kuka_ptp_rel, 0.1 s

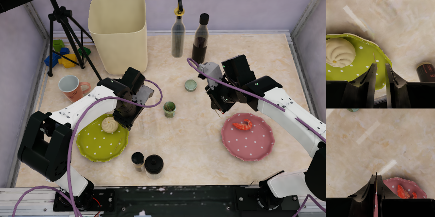R joints 26 79 62 -38 -13 -17, 288 -133 153, 39 45 -81, 74 -67 -2, 0. L joints -30 92 63 -50 0 5, 247 164 81, 16 -11 -98, -57 -82 0, 11. Camera -159 30 953, 48 1 -88, -1 -100 -1

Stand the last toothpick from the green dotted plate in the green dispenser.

R: PTP_REL {A1 0.70, A2 1.16, A3 -0.68, A4 5.78, A5 -3.11, A6 -0.12}
R: GRIP(0.0)
L: PTP_REL {A1 0.94, A2 1.07, A3 0.04, A4 0.07, A5 0.31, A6 0.01}
L: GRIP(10.0)
